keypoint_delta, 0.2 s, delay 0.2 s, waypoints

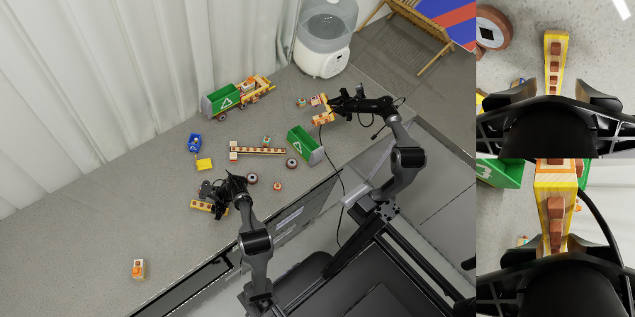R 392 1086 928, -77 43 46, -38 -90 20, 31. L -90 1242 546, -41 91 10, -19 2 -98, 54. Camera 1302, 0 85 52, 100 0 0

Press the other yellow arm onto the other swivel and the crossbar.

R501500501486473504510528492 L496497503478487512484491502
